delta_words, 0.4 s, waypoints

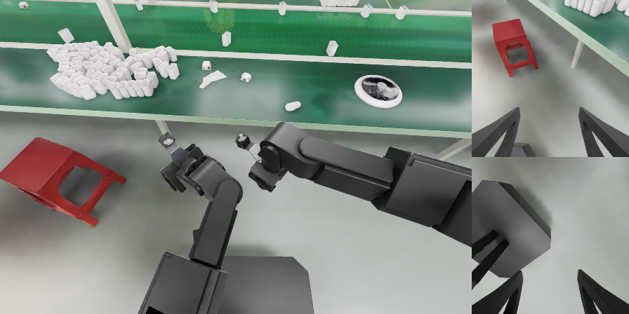R 86 512 228, 0 100 0, 63 0 77, 59. L -167 504 271, -62 58 52, 65 1 76, 66. Base. Camera 593, 0 87 50, 100 0 0

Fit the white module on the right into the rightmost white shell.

R right 0 open 2 L tipaway 0 open 1 B521497504
